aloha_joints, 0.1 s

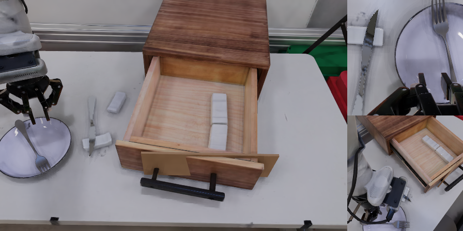R joints 57 40 151 -98 124 103 93, 354 254 100, -15 0 -99, -78 61 12, 27. Camera 111 -216 607, 58 27 -77, 43 -90 0
[0.995, 0.693, 2.630, -1.708, 2.170, 1.791, 1.632, 0.32]

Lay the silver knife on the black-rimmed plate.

[0.999, 0.704, 2.633, -1.700, 2.173, 1.788, 1.616, 0.32]
